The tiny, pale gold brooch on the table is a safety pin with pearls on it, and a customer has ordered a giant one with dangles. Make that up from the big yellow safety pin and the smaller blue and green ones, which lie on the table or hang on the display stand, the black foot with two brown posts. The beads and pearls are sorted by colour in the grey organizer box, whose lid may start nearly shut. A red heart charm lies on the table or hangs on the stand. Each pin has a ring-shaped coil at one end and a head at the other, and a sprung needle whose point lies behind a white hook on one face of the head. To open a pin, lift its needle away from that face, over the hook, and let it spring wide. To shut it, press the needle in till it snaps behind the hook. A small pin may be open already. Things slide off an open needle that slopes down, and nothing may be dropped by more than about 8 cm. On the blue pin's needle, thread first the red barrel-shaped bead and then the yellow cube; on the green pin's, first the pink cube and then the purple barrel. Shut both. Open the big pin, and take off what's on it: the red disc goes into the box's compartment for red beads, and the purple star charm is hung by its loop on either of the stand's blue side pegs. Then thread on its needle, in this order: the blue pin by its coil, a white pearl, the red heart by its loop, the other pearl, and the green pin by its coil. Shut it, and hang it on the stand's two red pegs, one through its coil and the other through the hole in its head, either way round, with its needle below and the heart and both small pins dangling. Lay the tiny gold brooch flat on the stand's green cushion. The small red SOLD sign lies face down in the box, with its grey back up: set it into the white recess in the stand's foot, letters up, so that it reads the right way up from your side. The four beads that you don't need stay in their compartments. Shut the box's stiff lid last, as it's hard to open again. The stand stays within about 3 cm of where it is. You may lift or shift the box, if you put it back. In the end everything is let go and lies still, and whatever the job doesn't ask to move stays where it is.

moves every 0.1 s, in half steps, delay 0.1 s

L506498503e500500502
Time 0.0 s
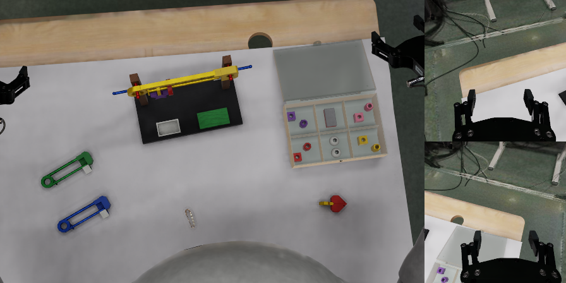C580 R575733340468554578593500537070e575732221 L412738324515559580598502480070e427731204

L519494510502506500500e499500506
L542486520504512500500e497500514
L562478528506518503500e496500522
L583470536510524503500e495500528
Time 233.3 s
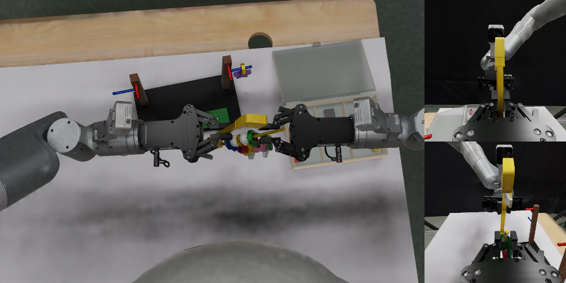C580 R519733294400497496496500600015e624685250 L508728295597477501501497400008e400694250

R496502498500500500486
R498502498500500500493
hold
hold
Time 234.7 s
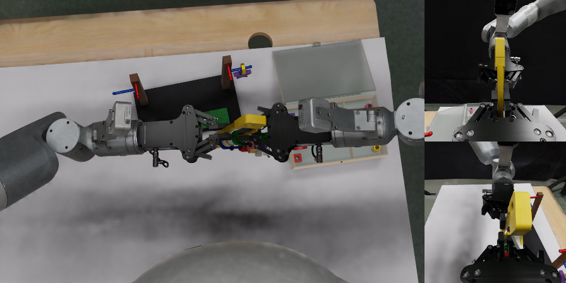C580 R510730293406534500498497600004e628675248 L507728295597478502501497400008e399694250

R497498510488494497497 L502496500
R503500508492496503497
R506502503497498508497
R506502501499500506514
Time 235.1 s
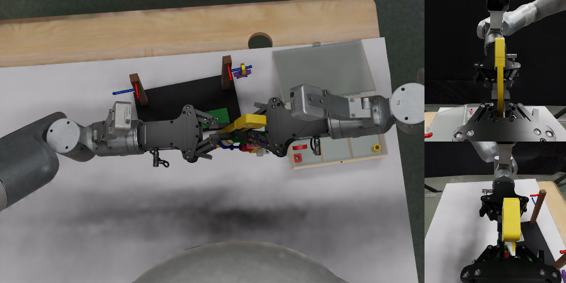C580 R510729294406535495495502600004e627674250 L507728295597477502501497400008e399694250

R502502498500500502513
R500502498500500500510
hold
hold
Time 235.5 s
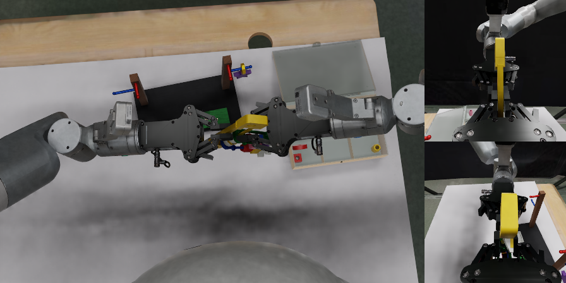C580 R510730294406533495495502600016e627675250 L508727295597477501501497400008e400694250

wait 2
R522504500
R538508502
R544512504
R526506503
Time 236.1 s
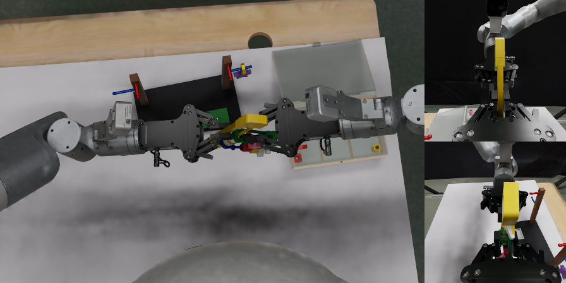C580 R514730294406533495495502600016e628674248 L508727295597477501501497400008e400694250

R522506502
R522504502
R524506502
R518504502
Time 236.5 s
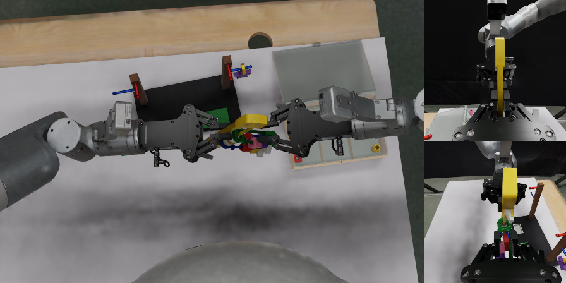C580 R519731294406533495495501600016e629673246 L508728295597477501501497400008e400694250

R516504502
R516504502
R516504502
R516504502
